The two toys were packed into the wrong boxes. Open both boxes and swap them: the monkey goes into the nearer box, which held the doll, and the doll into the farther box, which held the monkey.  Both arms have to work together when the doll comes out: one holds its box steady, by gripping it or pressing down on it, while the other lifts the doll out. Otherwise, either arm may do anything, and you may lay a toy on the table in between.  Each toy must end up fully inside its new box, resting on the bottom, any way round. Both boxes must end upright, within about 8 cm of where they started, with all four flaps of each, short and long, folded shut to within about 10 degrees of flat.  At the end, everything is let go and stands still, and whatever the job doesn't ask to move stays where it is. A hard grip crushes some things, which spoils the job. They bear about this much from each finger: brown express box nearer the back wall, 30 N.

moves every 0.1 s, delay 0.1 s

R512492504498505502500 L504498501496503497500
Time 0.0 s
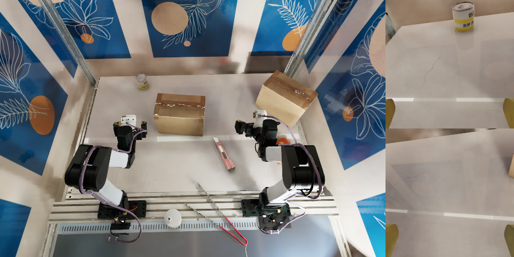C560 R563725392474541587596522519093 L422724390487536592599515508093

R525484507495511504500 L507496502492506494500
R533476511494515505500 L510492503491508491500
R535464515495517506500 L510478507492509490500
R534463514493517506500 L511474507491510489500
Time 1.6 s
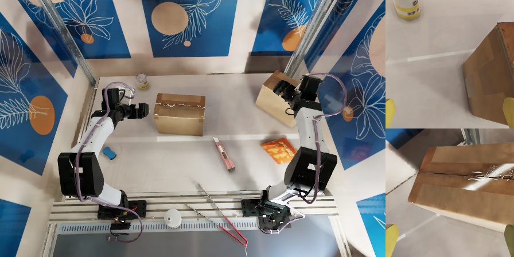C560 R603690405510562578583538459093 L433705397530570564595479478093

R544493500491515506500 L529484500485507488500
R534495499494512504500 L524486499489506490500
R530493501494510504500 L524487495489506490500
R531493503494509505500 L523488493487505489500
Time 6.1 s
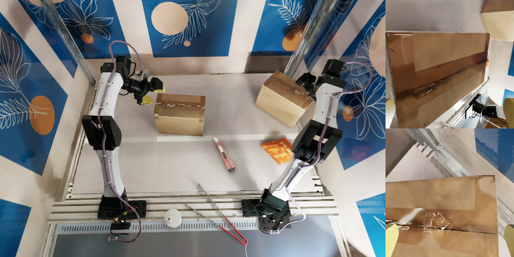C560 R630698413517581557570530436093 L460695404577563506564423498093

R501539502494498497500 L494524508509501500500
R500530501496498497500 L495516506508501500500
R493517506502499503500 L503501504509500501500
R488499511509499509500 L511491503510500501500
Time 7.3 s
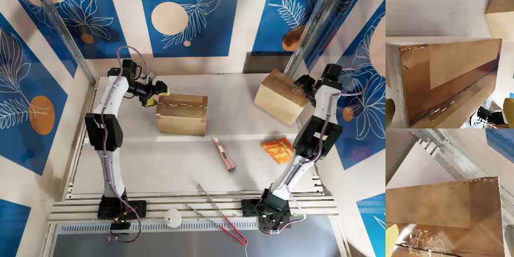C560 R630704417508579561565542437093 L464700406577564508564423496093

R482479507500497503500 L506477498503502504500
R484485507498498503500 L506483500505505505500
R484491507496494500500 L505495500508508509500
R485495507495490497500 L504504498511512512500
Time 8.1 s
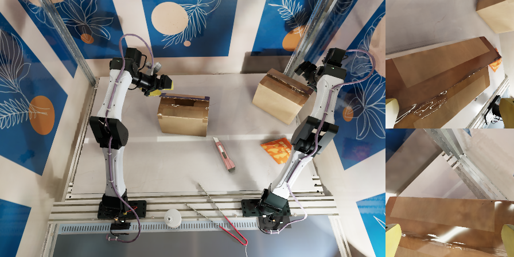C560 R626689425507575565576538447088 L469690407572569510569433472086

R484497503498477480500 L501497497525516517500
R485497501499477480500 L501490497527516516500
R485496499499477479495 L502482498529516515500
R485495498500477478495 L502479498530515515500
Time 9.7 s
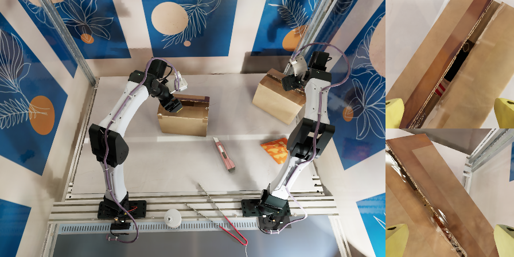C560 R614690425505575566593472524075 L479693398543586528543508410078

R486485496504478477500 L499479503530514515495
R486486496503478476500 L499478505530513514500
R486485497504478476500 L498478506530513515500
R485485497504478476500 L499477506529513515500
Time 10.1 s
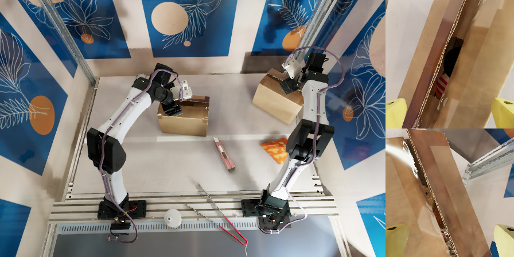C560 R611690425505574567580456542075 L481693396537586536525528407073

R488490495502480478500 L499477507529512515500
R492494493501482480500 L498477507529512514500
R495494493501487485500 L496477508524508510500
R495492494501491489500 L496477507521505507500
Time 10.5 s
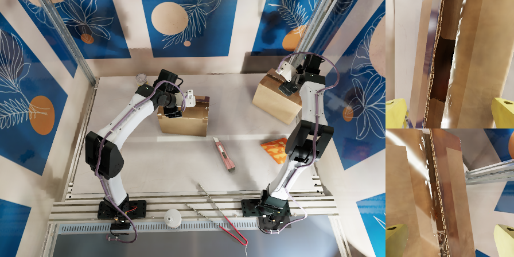C560 R609691425506573568562444555075 L483694395532584544505545411073

R495488495502495493500 L497478506518504505500
R495487495503496495500 L498481502516504505500
R495487495503497496500 L499482501515504505500
R495487495503498497500 L499482501515503504500
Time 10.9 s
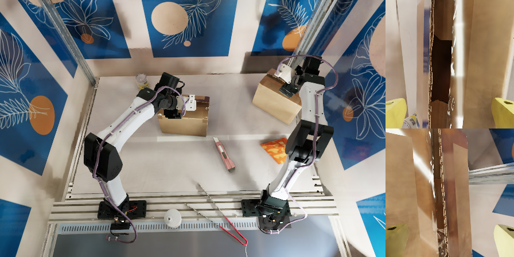C560 R609692425507574567557442558075 L484694394530583548496551414073

R495488496503499498500 L497481502514502503500
R496492498 L496479504513500502500
R497499500 L495477506513499500500
R499504500 L495477506512499500500
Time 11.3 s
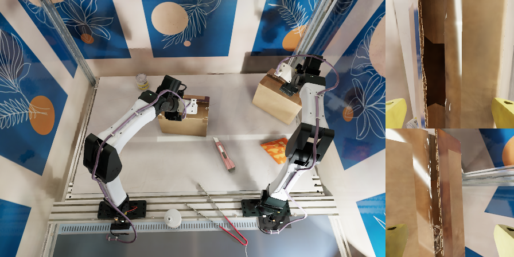C560 R608687424507571570554438557075 L484695393529582549490553416073

R500505500 L495478505511499499500
R500503500 L495478505511498499500
L496479504510498499500
L498485504507499499500
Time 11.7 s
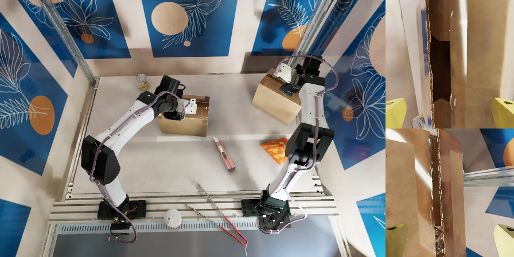C560 R608688424507571570554439557075 L483692393529580553491558419073

L500494504504499500500
L500502502
L500505500
L501505500
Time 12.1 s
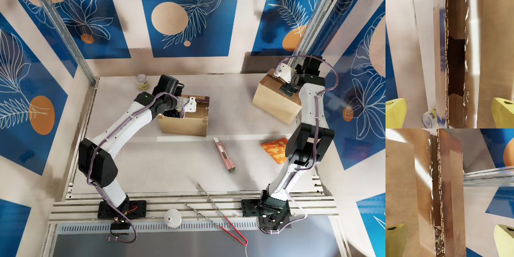C560 R608688424507571570554439557075 L483689394529576558492563422073

L501503500
L501503500
L501503500
L501503500
L501502500
L500502500
L500502500
R506508508500498501500 L507507513498504496500
R511515516500497501500 L515511525497507492500
R513517519500496501500 L518512529498508491500
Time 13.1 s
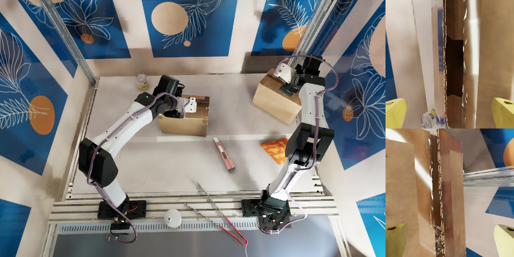C560 R608688424507571570554439558075 L484690395530576557491562422073

R514523521501495502500 L517513535499510488500
R515523520502494502500 L517510536500513486500
R515518519502494503500 L513505536501511488500
R514515517500495503500 L509504535501509491500
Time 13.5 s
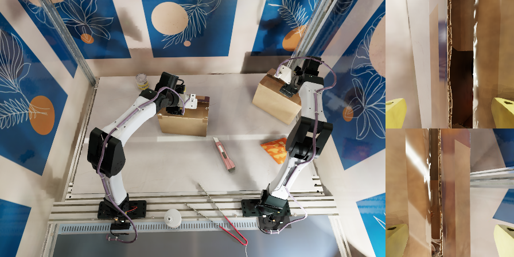C560 R612697429505574568553441561075 L487698404540576551491559420073

R513510516500496503500 L506498526498506495500
R512511514499496503500 L504495520494505498500
R512507511497497504500 L502492521491504499500
R512501510495497505500 L500492521487503500500
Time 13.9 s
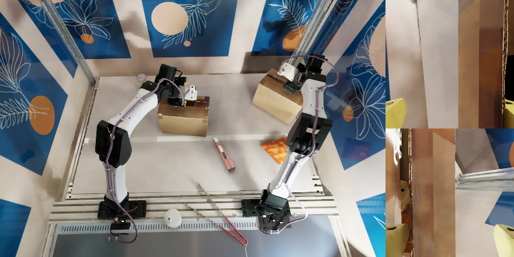C560 R616697435505572570551439560075 L490696415545573551491561421073

R517493513498498502500 L498496525490502501500
R521488515501499499500 L497504526494502502500
R517495509 L495511514494502502500
R518498514503499497500 L496513504494502502500
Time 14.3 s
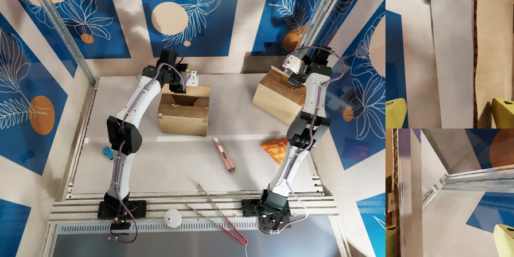C560 R622690442506569572550435557075 L491690427546572551492561421073

R521499519506499494500 L496513497493502502500
R522499521507499493500 L497510496494502501500
R517499515506500495500 L498504483491502500507
R512501507504500497500 L499501468488502499507
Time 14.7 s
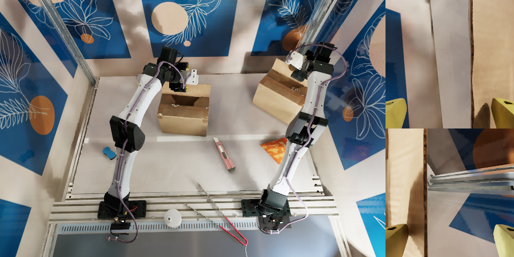C560 R626688447509565576546430554075 L491690428546574550491560420074

R507502500502501498500 L500496456485503498500
R506503499 L499490456487502497500
R494497487499500503506 L498483459487502494500
R483484478498499506506 L496483463487501492500
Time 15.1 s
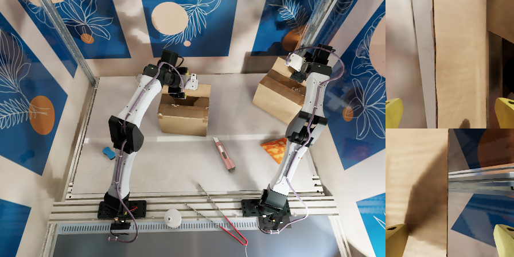C560 R626692448509566575546430556075 L490694420545579541489551415079

R473480469496498510500 L493490466484500492500
R475475472498498510500 L494497469484500494500
R473481470495497515500 L492501466480501493506
R473492468492497521500 L491503461476501492506
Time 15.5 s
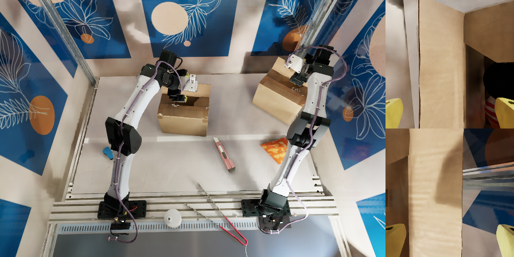C560 R623689441506569572549435558079 L491692414549581533489543410080

R472507467488496526506 L490505455472501491506
R472512466487496528507 L491506451470501490500
R471508466487496529506 L493508449469502490500
R473506465487496529500 L493506448469503490500
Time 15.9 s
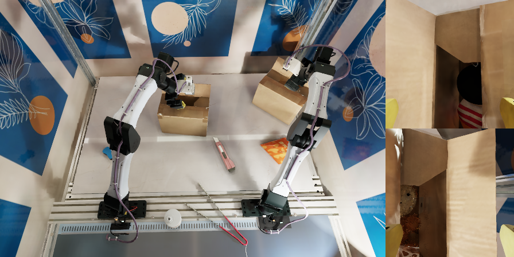C560 R615693434490576564557451566086 L489697406553583516490525404087

R472505465487496530500 L494508453470503490505
R471509465486496531500 L495514458470503490505
R473518468485496530505 L499524474478502491500
R476523472485495529505 L503533489486502493500
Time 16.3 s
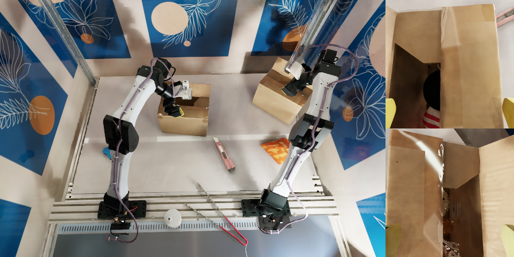C560 R610694426472578556563471572088 L488701397559581497489504401092

R482521480488497523500 L504527494491501495500
R488531489487498520500 L514526497495501496500
R491536496488499518500 L522529494495501497500
R493530497490500516500 L520525493494500498500
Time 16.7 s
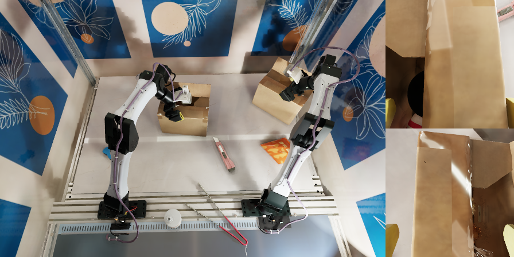C560 R606701423459578548564487576092 L489710395560580493489499401092

R486532501490500515500 L514513487495500497500
R478528507491500514500 L505502485496499497500
R478521508493500512500 L498498485496498498500
R478513500494500511500 L497490484498499498500
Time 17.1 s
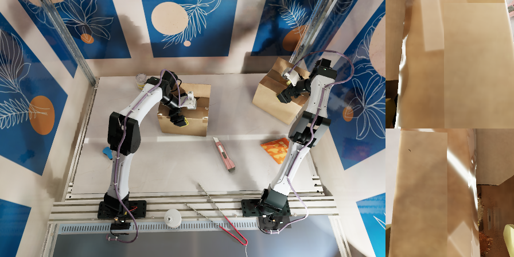C560 R606710426455578543565495576092 L493716392560579490488497401092

R479504493496500510500 L496490481498499498500
R481500486496500509500 L494485477495499499500
R482492483498501509500 L493480474493499500500
R481486476495501509500 L496471478495499499500
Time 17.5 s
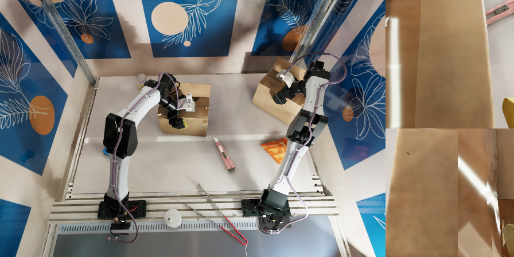C560 R602714426452578541564499577092 L492715389560579491488498401092

R481481475494501509500 L497465479496499499500
R483473479496501508500 L497461475496499499500
R483466481498501507500 L496461472495499499500
R481466478497500507500 L494463467494499500500
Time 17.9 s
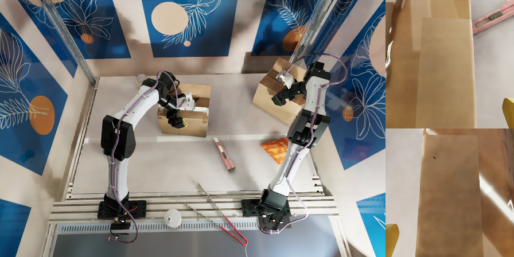C560 R600711423452578540565501576092 L492709387561579492488499401092

R478468475495500507500 L493466463493499500500
R476470472494500507500 L493470461492499500500
R475472470493500507500 L493475458491499501500
R476473471495500506500 L494481460492499501500
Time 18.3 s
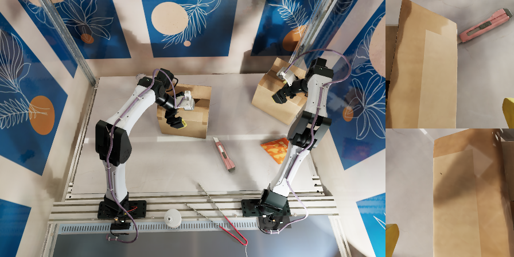C560 R598704420452577541565500576092 L491700382562579494488502401092

R477475472496501505500 L495484462494499500500
R476481471496501505500 L493492458494499500500
R476484471496501504500 L492498455495499499500
R476492470497501504500 L493486475495499499500
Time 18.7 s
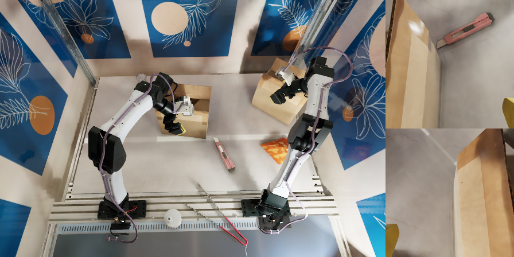C560 R592698414451577540564501577092 L490698372561579491488498401092

R476498469498501503500 L495470499496499498500
R481500475499501503500 L496467509495499498500
R496488490500502501500 L494479517495499501488
R510477503501502500500 L490496521493499504488
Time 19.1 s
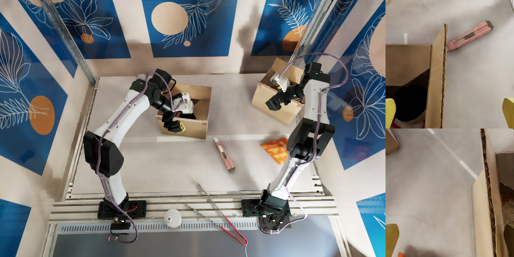C560 R586698406450578538564504577092 L491689373563577496488505401090

R517472508501502500500 L491503525493500505493
R523482513501501498486 L489509528496500506479
R528501513498501497486 L488513527498500506479
R532511515497501495492 L487516527500501506489
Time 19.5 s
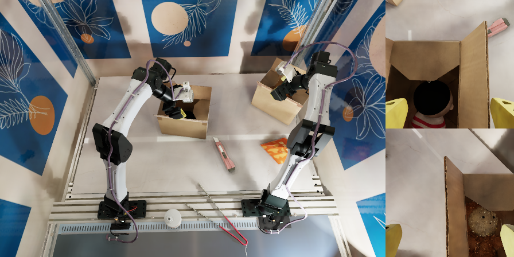C560 R591686413455576547565491576083 L490688385561579499490507401066

R533514518500500493480 L490515528501501505479
R531513517501500493480 L493514525502502504480
R527513514502500493490 L495512519502502503489
R523512512501500494500 L495511513501502503500
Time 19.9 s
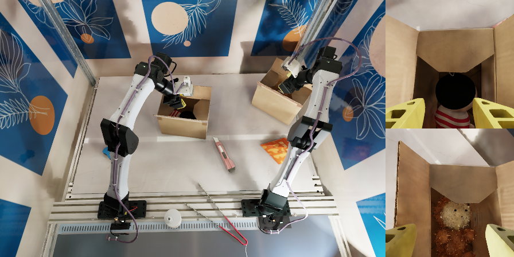C560 R601687422463577552564481574060 L490691397559581505489514402040

R520513509501500496500 L495509511500501503500
R518512509502499495480 L495508507
R515514506501499495480 L493508501496501502500
R514513507502499495490 L492509495494501502500
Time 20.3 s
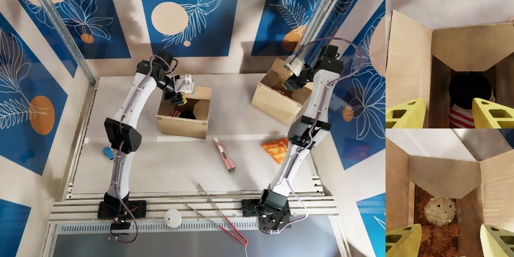C560 R606688425468577555563474573046 L491691401558581510488520403040

R513514508502500496500 L492509494494500501500
R512515507502500496500 L493509494494500501500
R512511506503500496500 L493509494493500501500
R512505506504500495500 L494506494494500501500
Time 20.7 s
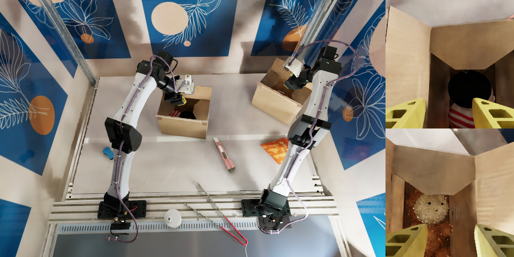C560 R608692428471578556561470573041 L490692401557582509488519403040

R510497504505500495500 L497505495495500501500
R508492501505500497500 L500503496497501500500
R505492498503499498500 L502500498
R504489496503499499500 L502498499
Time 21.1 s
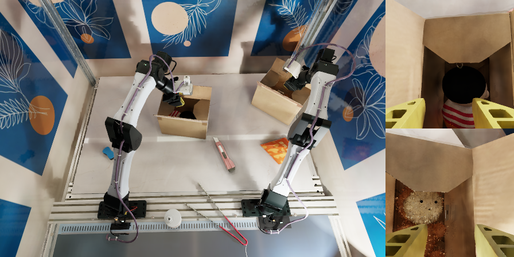C560 R610695430474578557560467573041 L488694400555583505488515402040

R503488495 L502498500
R503488495 L502499500
R503489495 L502499500
R502491497
